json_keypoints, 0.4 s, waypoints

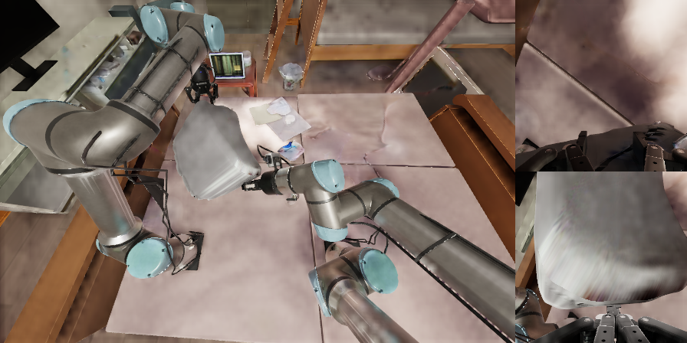R 244 63 252, 12 71 -69, 36 -68 -64, 1. L 616 270 277, -40 -2 -92, 56 -79 -23, 57. Camera 69 -1 766, 42 4 -91, 4 -100 -2
{"right": {"points": [229.7, -22.5, 335.5, 240.8, 69.8, 258.9, 248.2, 55.8, 245.8]}, "left": {"points": [664.5, 272.1, 387.1, 637.9, 239.4, 268.3, 594.5, 300.4, 286.2]}}

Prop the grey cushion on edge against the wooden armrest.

{"right": {"points": [221.2, 8.8, 324.7, 237.3, 103.4, 252.1, 243.7, 89.9, 238.7]}, "left": {"points": [667.9, 275.0, 379.8, 635.9, 249.1, 260.7, 596.3, 311.0, 282.5]}}
